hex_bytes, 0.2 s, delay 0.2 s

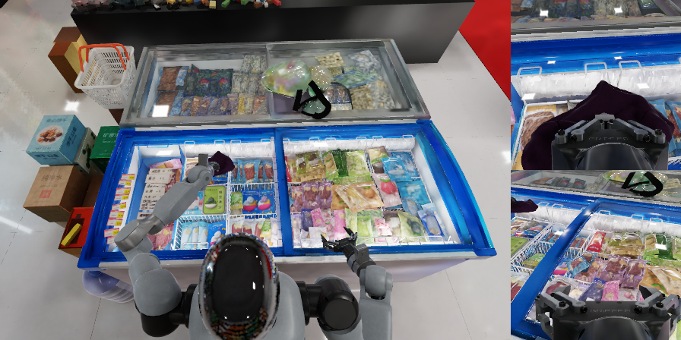R 303 1117 399, -23 57 79, 95 -2 30, 102. L -237 1209 810, 7 69 72, 100 -1 -8, 0. Camera 1480, -1 85 53, 100 2 0

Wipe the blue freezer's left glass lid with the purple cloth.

8008008008008008000008EC81C92D80A82C7FBFFF
